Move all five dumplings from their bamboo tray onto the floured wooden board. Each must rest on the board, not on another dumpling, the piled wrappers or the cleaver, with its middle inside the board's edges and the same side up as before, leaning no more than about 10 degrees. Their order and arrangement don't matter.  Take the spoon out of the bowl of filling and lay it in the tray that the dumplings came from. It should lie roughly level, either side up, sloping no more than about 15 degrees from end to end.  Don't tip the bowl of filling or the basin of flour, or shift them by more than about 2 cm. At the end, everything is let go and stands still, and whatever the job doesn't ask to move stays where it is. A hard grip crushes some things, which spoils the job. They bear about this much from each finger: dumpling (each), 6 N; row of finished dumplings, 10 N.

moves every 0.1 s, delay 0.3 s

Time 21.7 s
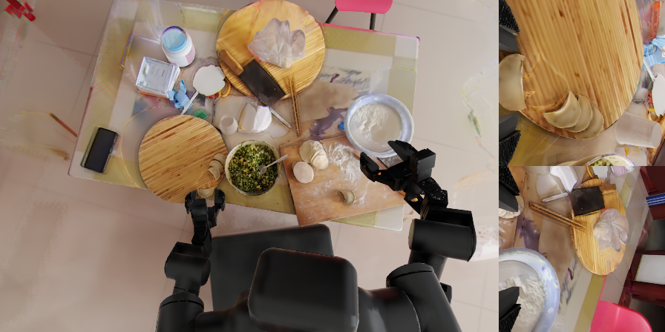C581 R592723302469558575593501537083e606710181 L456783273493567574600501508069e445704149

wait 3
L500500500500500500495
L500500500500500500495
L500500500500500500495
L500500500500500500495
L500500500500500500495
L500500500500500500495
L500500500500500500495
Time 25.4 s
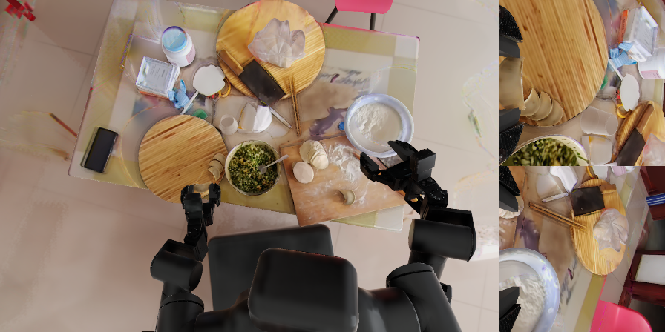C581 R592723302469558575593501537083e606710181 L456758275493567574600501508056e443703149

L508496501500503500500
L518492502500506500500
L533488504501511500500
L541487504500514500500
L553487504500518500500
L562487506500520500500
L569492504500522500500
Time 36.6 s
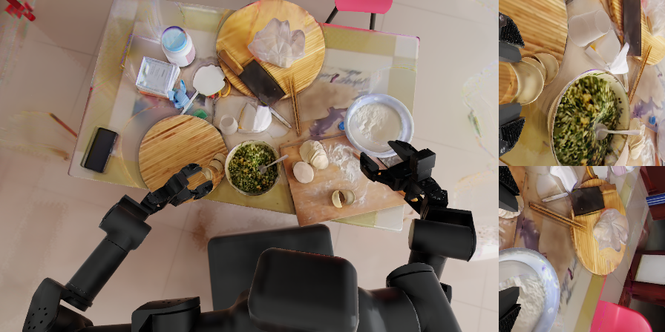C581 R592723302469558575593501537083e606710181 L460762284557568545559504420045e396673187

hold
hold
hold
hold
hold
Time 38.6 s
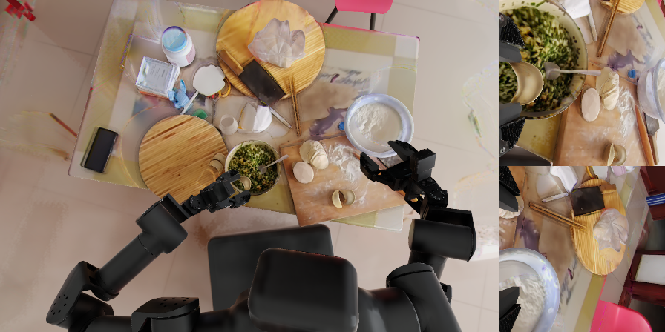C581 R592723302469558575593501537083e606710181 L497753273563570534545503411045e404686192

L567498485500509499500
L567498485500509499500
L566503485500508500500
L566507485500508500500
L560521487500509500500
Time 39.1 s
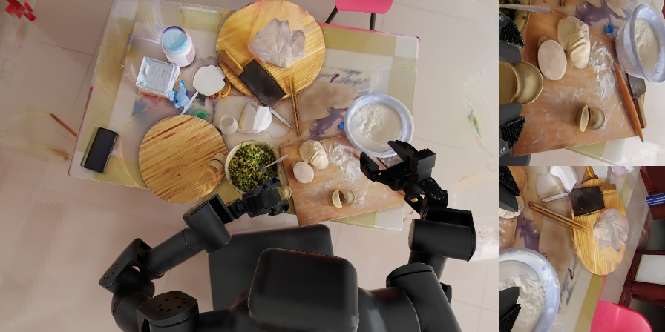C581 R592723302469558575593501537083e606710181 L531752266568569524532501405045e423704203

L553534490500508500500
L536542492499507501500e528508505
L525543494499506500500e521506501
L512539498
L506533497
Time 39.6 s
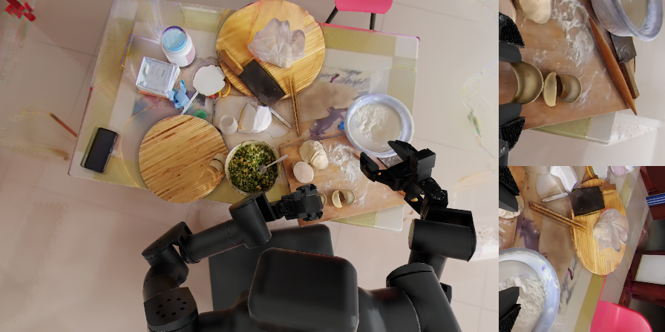C581 R592723302469558575593501537083e606710181 L559760260571569516520501402045e442712214

L503520498
L502511498
L501505500
L500503500
hold
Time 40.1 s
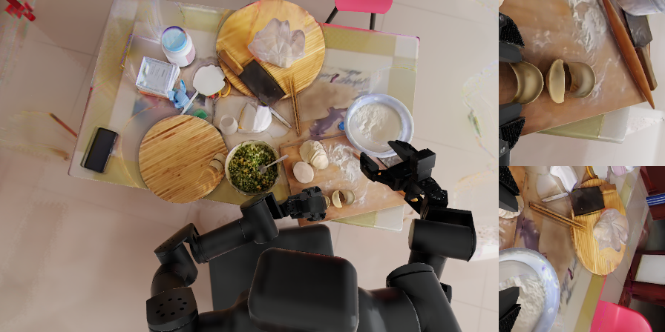C581 R592723302469558575593501537083e606710181 L566776259571569511515500401045e449714213

hold
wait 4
L500500500500500501518
L500500500500500501518
L501499500500500500515
L500499501500500500507
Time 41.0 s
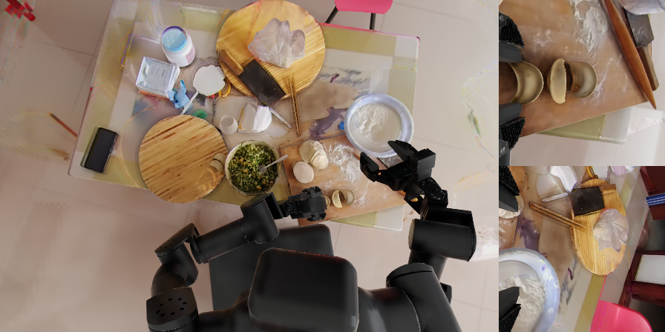C581 R592723302469558575593501537083e606710181 L566777259572569511515500401045e449714213

hold
hold
hold
hold
L498492500
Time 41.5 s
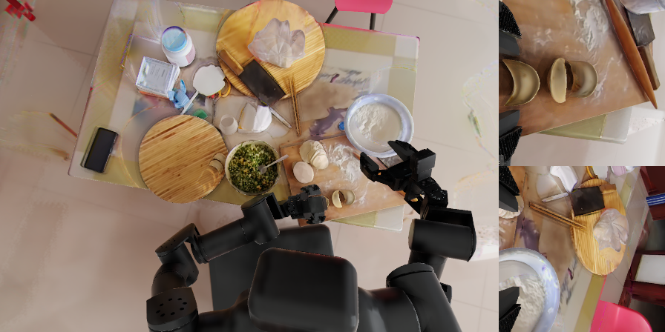C581 R592723302469558575593501537083e606710181 L566777258571570511515500401063e449714213

L495484499
L487473501501499500500
L480467502501497500500
L467461508501493500500
L455459510500490500500
L445467513500489500500
L441476516501489499500
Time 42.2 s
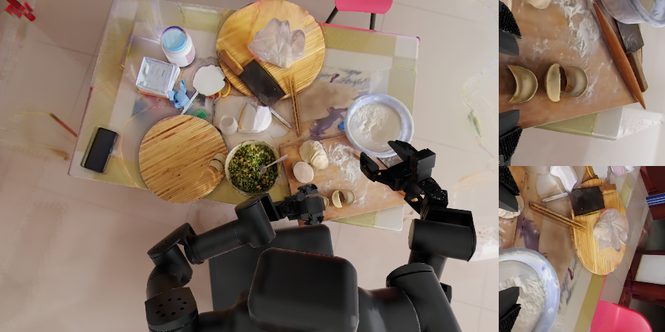C581 R592723302469558575593501537083e606710181 L560765259571569513518501402063e443712212

L436488517501488500500
L435493518501488501500
L434498518500489501500
L434500519500489500500e472482464
L433502518500488501500e477482464
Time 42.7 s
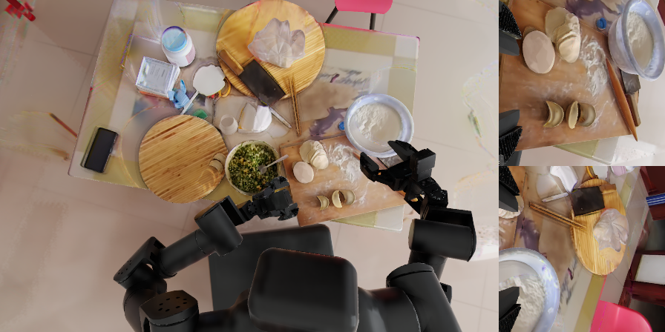C581 R592723302469558575593501537083e606710181 L532752266567569527536502407063e426707201

L433502517500488501500
L434501517500488501500
L432503518500488501500
L433505518500489501500
L432508518500489501500
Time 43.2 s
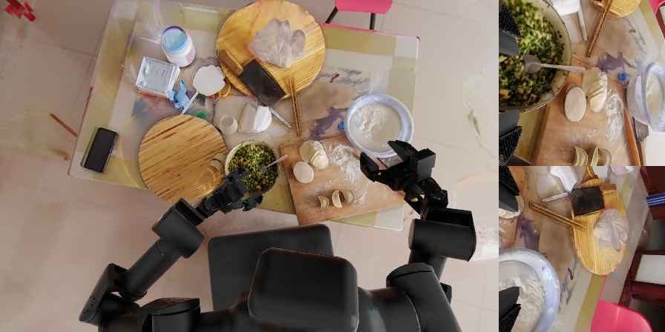C581 R592723302469558575593501537083e606710181 L504750275562568539552502414063e413698187

L442522516500489501500e501497483
L451535515500489501500e509507487
L471540509499491499500
L483537507500493500500
L495528503500496500500
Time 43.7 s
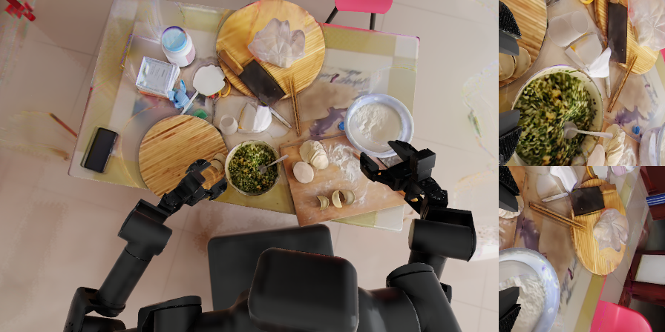C581 R592723302469558575593501537083e606710181 L470755286551568553569504428063e408691177

L498518502500497500500
L499508501
L500503500
hold
hold
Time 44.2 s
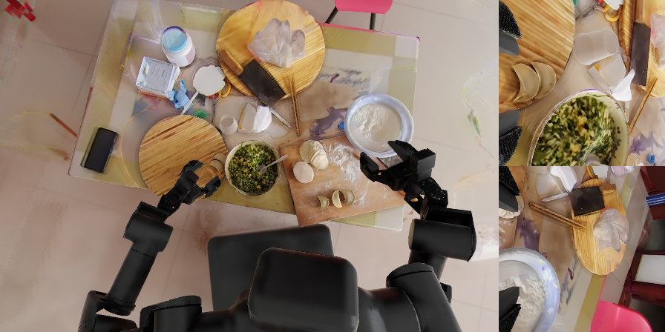C581 R592723302469558575593501537083e606710181 L463769289546568557575504434063e413696176

L502507502
L504512505
L507519508499501500500
L509522511
L509521510
L508519508
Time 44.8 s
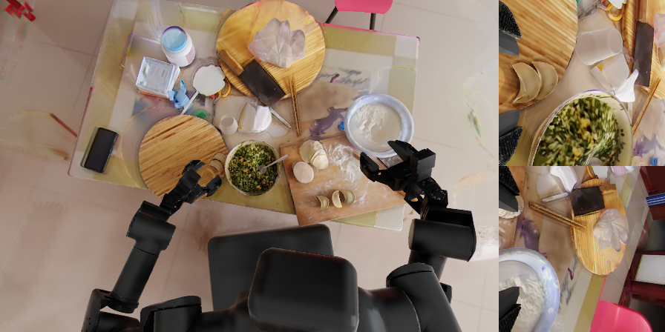C581 R592723302469558575593501537083e606710181 L464773291546568557575504435063e414698177

L506513505
L504509503
L502504501
L501502500
hold
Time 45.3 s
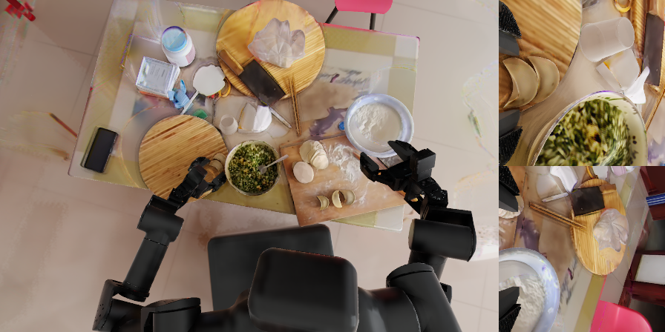C581 R592723302469558575593501537083e606710181 L467781295546568557575504434063e419703182

hold
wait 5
L500500500500501500483
L500500500500501500483
L499500500500500500486
L499500499500500500493
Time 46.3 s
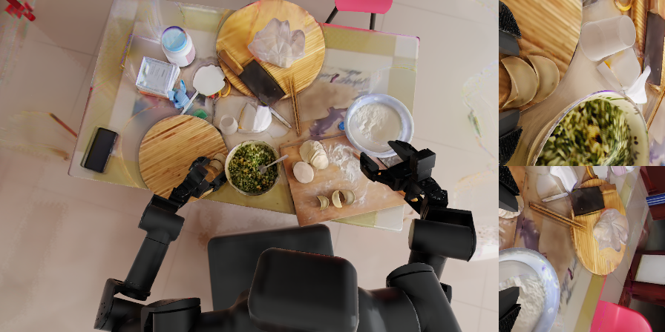C581 R592723302469558575593501537083e606710181 L468782295546568556575504434061e419703183

hold
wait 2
L498497498
L497492497
L494484494
L492478493
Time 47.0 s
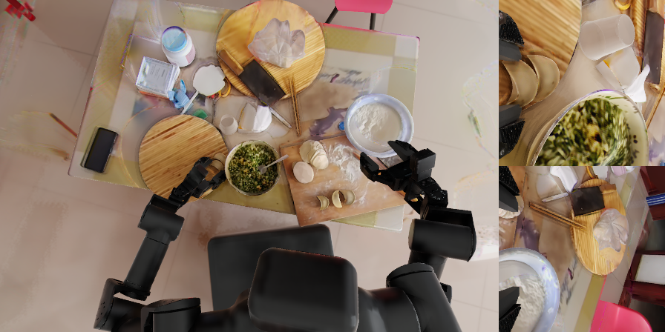C581 R592723302469558575593501537083e606710181 L468782295547568556574504433048e419703183

L490472491
L491467490
L493465493
L496467497
L498473500e497495495
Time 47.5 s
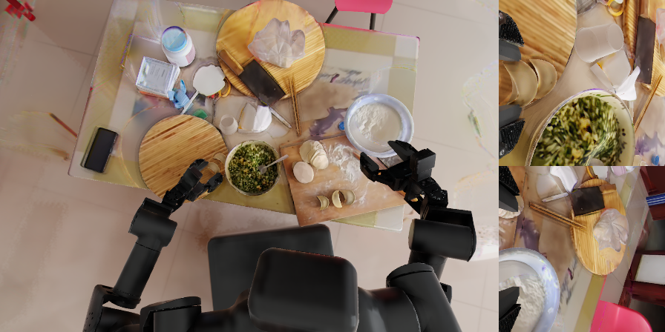C581 R592723302469558575593501537083e606710181 L465772291547568556574503433048e414698179

L499479500e499498496
L500489500
L500496500
hold
hold
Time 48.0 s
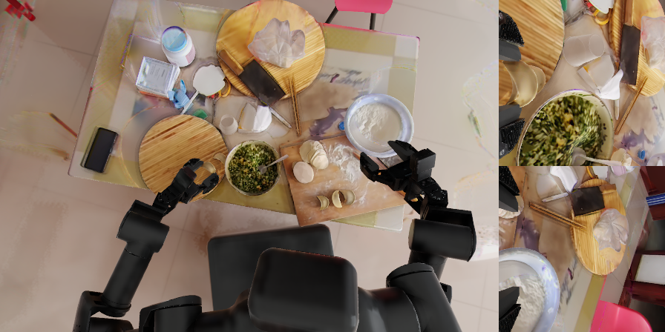C581 R592723302469558575593501537083e606710181 L463759290547568556575504433048e411694176

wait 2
L510496498500502500500
L518492495500504500500
L531488491500506500500
L539487488500507500500
L553488484500510499500
L561489482500512499500
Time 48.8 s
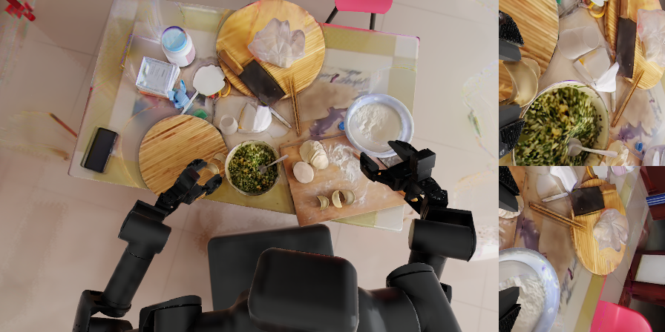C581 R592723302469558575593501537083e606710181 L468756288549569554572503431048e411694177

L567493480500513499500
L568496479500513500500
L570498478500513500500
L570497478501513499500e526523524
L570497478500513499500e530523525
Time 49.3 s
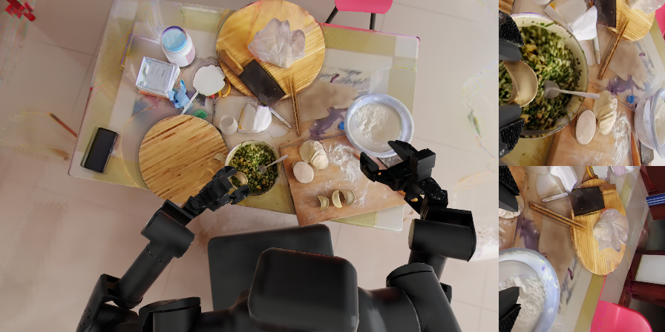C581 R592723302469558575593501537083e606710181 L495753278558569543558502419048e414698183

L571498477499513499500
L571500478500514499500
L569504477500514499500
L563519480500514500500
L559531483500513500500
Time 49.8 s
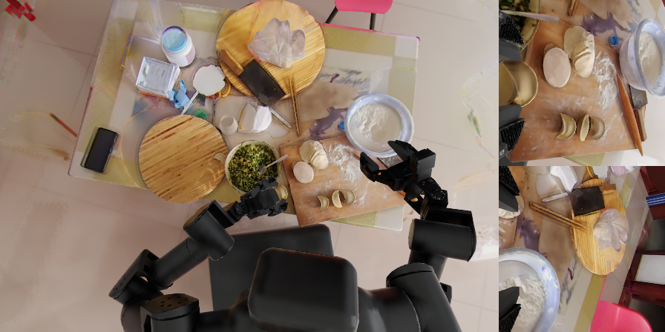C581 R592723302469558575593501537083e606710181 L529753266566570529539501408048e427709195

L541540488499511500500
L528542492499510500500
L514539499500505501500
L509530500
L505518500
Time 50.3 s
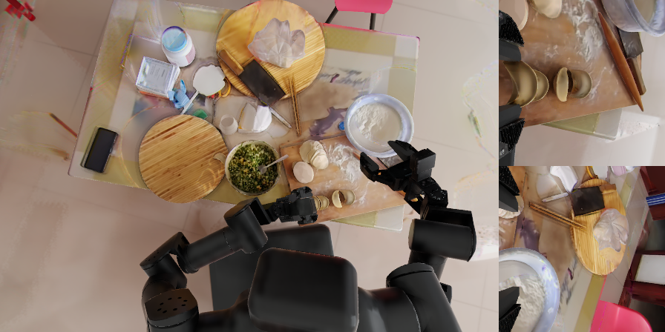C581 R592723302469558575593501537083e606710181 L556766257571569513518500402048e441714207

L503511499e506503495
L503504499
L502501500
L502499501
L502499501
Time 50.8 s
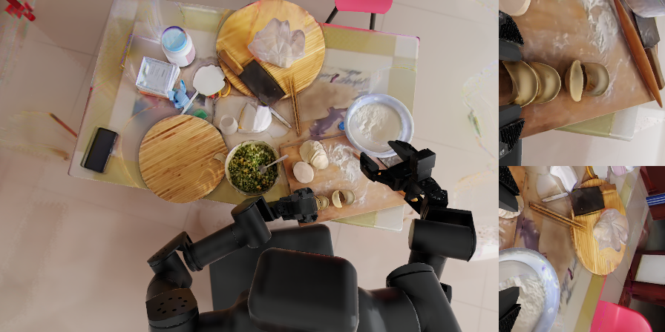C581 R592723302469558575593501537083e606710181 L559778257571570511515500401048e445715207

L502499501
L502499501
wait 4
L500499500500500500515
L500499500500500500515
L500500500500500500512
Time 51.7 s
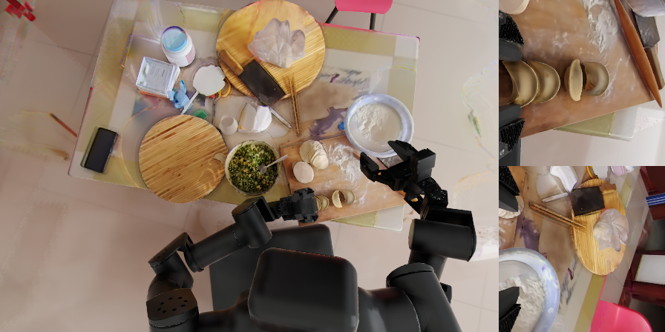C581 R592723302469558575593501537083e606710181 L559778257571569511515500401048e445715207

L500500500500500500506
hold
hold
hold
hold
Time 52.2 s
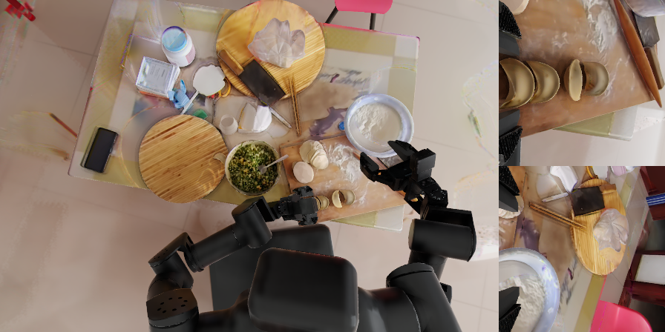C581 R592723302469558575593501537083e606710181 L559778257571569511515500401062e445715207

L497492500
L494484499
L486472502
L479465504501498500500
L465458512502496500500
L454456515501494500500
L443466522501493501500
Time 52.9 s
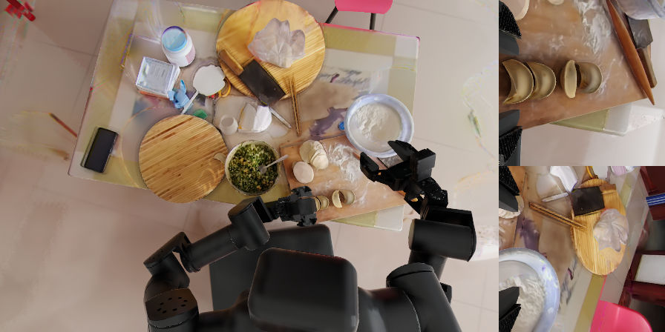C581 R592723302469558575593501537083e606710181 L556769257571569511515500401062e441713207

L439476524501494500500
L434489527501493501500
L434494529501493501500e469482479
L434499529500493501500e473482479
L433501530500493501500
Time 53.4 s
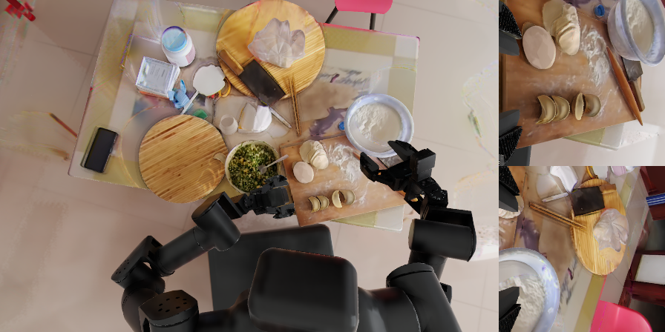C581 R592723302469558575593501537083e606710181 L531752267570569519525501403062e425706203

L432502530501493501500
L432501530501493501500
L433504528500493501500
L433505529500493501500
L441519527500493501500
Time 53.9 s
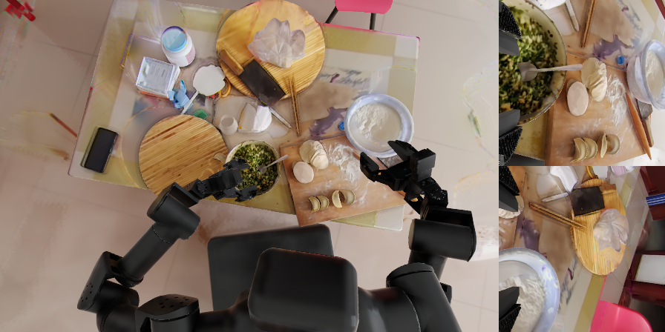C581 R592723302469558575593501537083e606710181 L502750280568569526534503406062e412697195

L449531525501493501500e506507499
L469538516500495500500e513515500
L484538510499496500500
L495529504
L498519502500498500500
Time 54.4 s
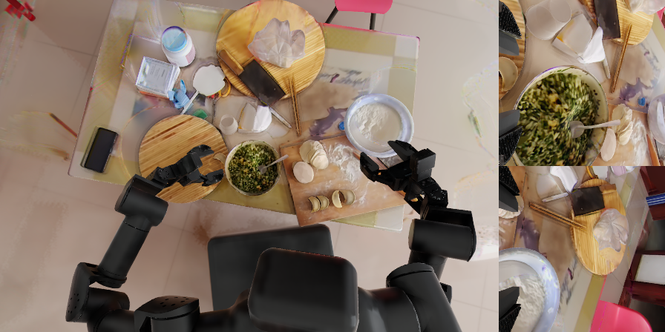C581 R592723302469558575593501537083e606710181 L470759296563569536545505411062e408693193

L500509501
L500504499
L501502499
L500502499
L500502499
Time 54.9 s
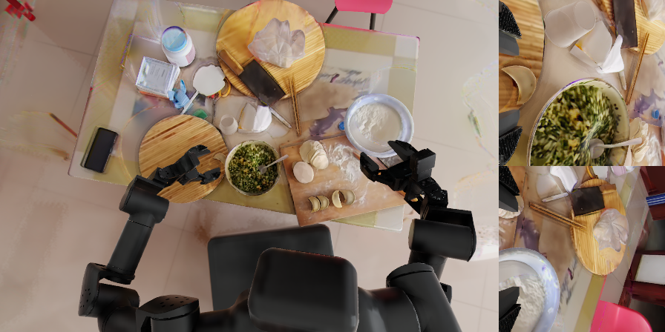C581 R592723302469558575593501537083e606710181 L467769298562569538548504413062e412697194

L500502499
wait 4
L503506501
L506511503
L510517506
L511521509
L511521508
L510517507
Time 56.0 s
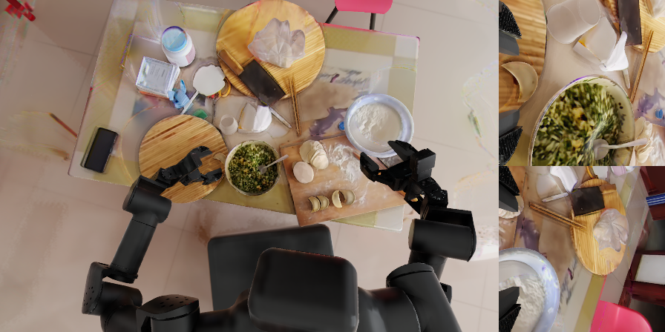C581 R592723302469558575593501537083e606710181 L469773298562569537548504413062e414699195

L507511506
L505506504
L501502503
L500499503
L500498503
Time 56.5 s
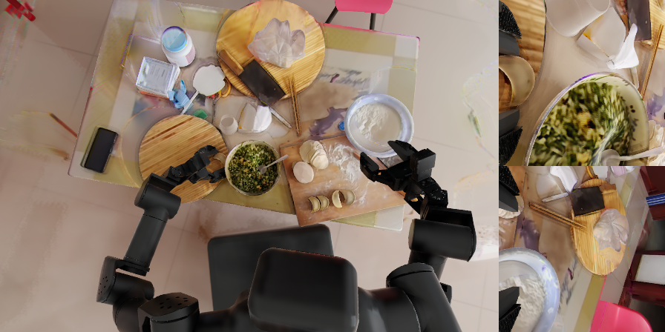C581 R592723302469558575593501537083e606710181 L473782301562569537548504413062e420703199

L500498502
L500499502
L500499502
hold
hold
hold
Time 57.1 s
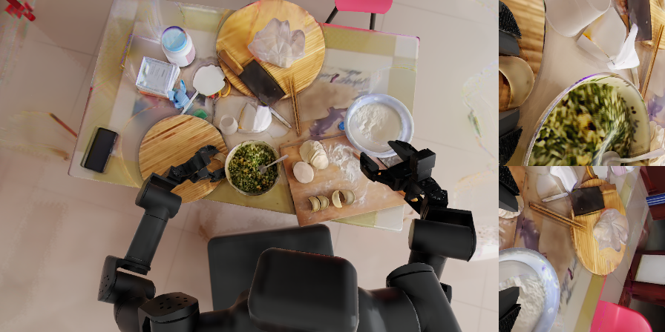C581 R592723302469558575593501537083e606710181 L474782301562569538548504413062e420704199

hold
L500500500500500500482
L500500499500500500482
L500500499500500500485
L500500500500500500493
hold
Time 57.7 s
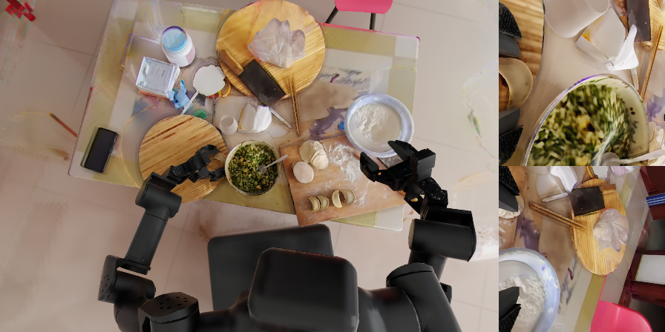C581 R592723302469558575593501537083e606710181 L474782302562569538548504413056e420704200

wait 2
L498496498
L496492497
L492484496
L489478495
L487471494
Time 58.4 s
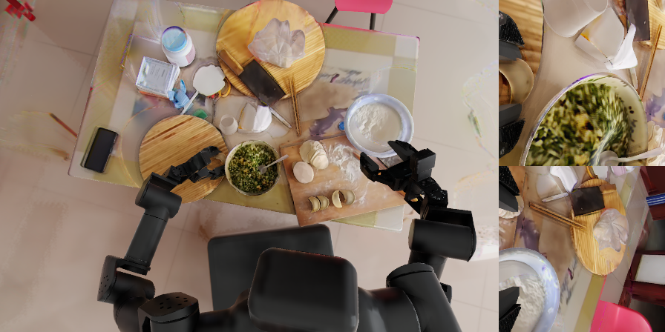C581 R592723302469558575593501537083e606710181 L474781301562569538548504413047e419703199

L487467494
L491466496
L494467497
L497473498
L498479500
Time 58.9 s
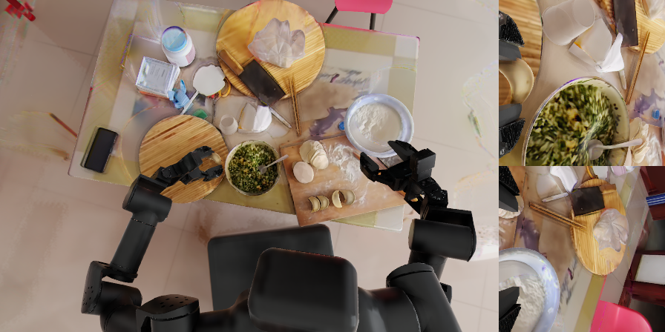C581 R592723302469558575593501537083e606710181 L469768299562569538549504413047e413698195

L500489500
L499496500e502502498
hold
hold
hold
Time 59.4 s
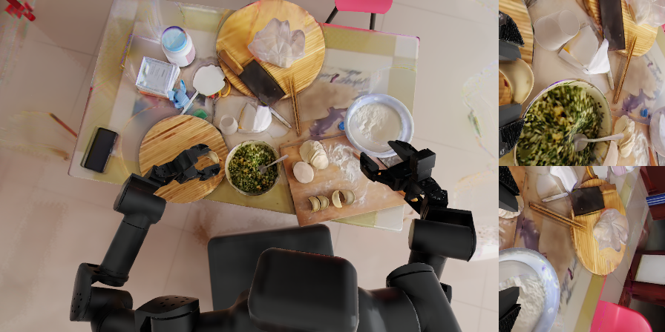C581 R592723302469558575593501537083e606710181 L468758298562569538548504413047e409694193

hold
L509496496500502500500
L516492492500503500500
L528489486500505500500
L534489481499507500500
L545490476499509500500
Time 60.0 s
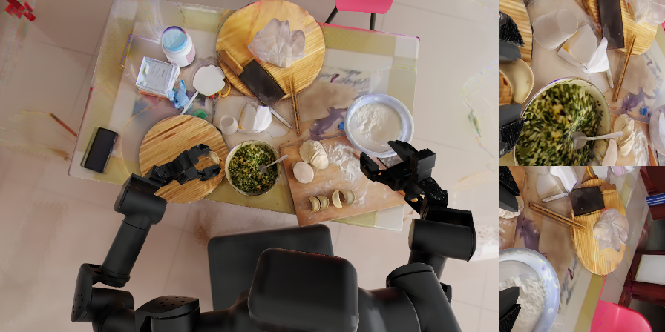C581 R592723302469558575593501537083e606710181 L470757297562569537547505412047e410695193

L552491473500510500500
L559493471500511499500
L559497470499511499500
L560499469500511500500
L561499469500511500500e523519510
